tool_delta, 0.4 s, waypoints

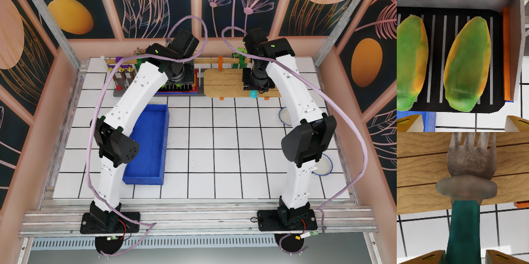R 193 720 572, 5 96 28, 100 -2 -9, 25. L -72 693 603, 0 84 55, 100 -1 3, 48. Camera 945, 0 88 48, 100 0 0

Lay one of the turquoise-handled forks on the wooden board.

R556498517508511490483 L500500500500500500501
